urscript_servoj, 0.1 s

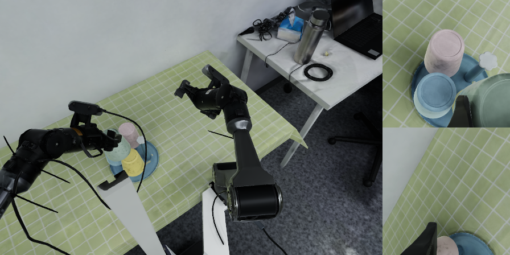R joints -31 46 -40 33 52 14, 232 -328 249, 71 5 -70, -58 -53 -62, 100. L joints -50 89 -80 -11 45 5, 254 -53 265, 28 -58 -76, -81 -57 14, 58. Camera -208 -3 878, 46 -34 -82, -59 -81 0
servoj([-0.5390, 0.8025, -0.6940, 0.5704, 0.9144, 0.2366]) # right
rq_move(1) # right
servoj([-0.8709, 1.5460, -1.3905, -0.1884, 0.7905, 0.0952]) # left
rq_move(108) # left

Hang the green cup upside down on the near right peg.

servoj([-0.5530, 0.8232, -0.6995, 0.5816, 0.9049, 0.2144]) # right
rq_move(0) # right
servoj([-0.9139, 1.5532, -1.3957, -0.0701, 0.7851, 0.1130]) # left
rq_move(136) # left
